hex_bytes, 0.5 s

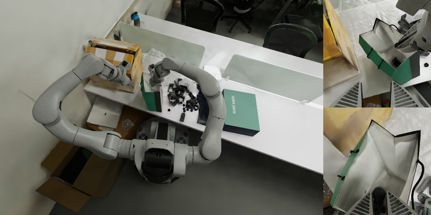R -44 1078 746, -18 93 31, 85 -1 52, 20. L -190 930 663, 21 89 41, 82 7 -57, 45. Camera 1317, 2 89 46, 100 -2 0

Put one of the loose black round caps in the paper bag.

8377C4901803812808FFF7FE7FF7EE7F68028009F0
